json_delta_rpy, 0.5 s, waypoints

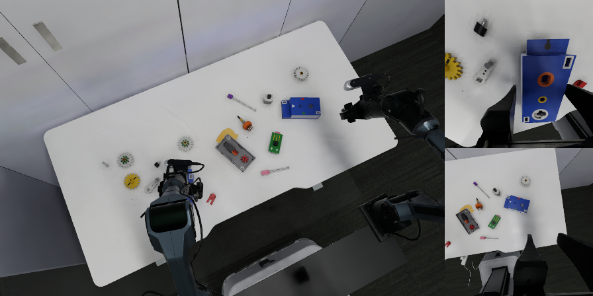R 301 -344 279, 31 -5 -95, -11 -99 2, 51. L 329 219 41, 0 0 -100, -44 -90 0, 91. Camera 132 192 1229, 23 -13 -96, -43 -90 2

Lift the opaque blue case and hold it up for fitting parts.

{"right": {"position": {"x": -0.5, "y": 0.0, "z": 0.0}, "rotation": {"roll": -0.2, "pitch": 0.0, "yaw": 0.1}, "grip": 0.52}, "left": {"position": {"x": 0.0, "y": -0.1, "z": 0.1}, "rotation": {"roll": 0.2, "pitch": -0.1, "yaw": 0.2}, "grip": 0.54}}
